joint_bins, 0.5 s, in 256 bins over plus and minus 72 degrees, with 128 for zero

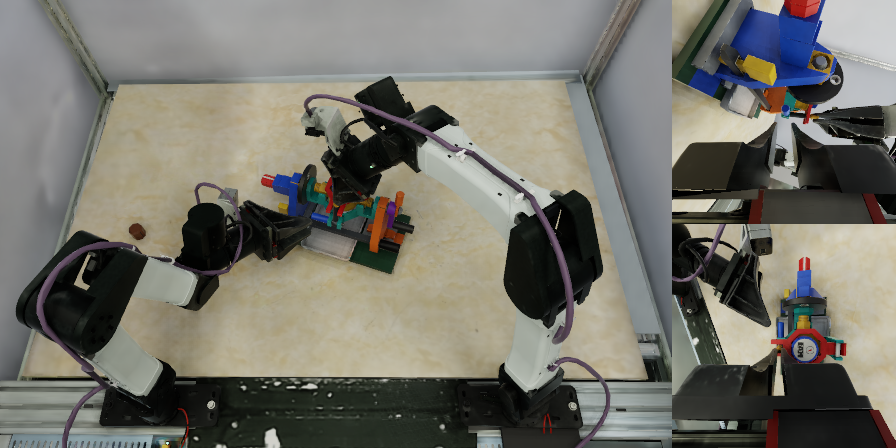R joints 34 105 92 -44 -32 -24, 325 -4 171, 8 70 -71, 93 -32 -21, 7. L joints -23 93 21 54 25 -91, 300 62 108, 62 -73 -28, 30 -10 95, 22. Camera -167 -35 953, 49 4 -87, 1 -100 -4

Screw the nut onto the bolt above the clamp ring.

128 128 128 128 128 128 66 128 128 128 128 128 128 65
